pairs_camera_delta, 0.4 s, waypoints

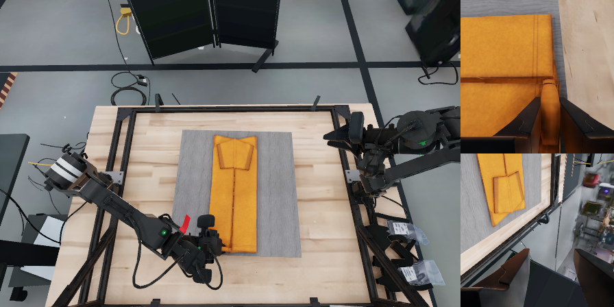R 251 -35 633, -80 -4 60, -55 -36 -75, 33. L -27 294 781, 70 31 65, -3 92 -40, 13. Camera 926, -1 -42 -91

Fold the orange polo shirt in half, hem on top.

R: position x=-5 y=+3 z=+3 rotation rx=+0.0 ry=+1.4 rz=-0.9 grip=+1 | L: position x=+0 y=-31 z=-59 rotation rx=-6.8 ry=-1.7 rz=+0.9 grip=-13
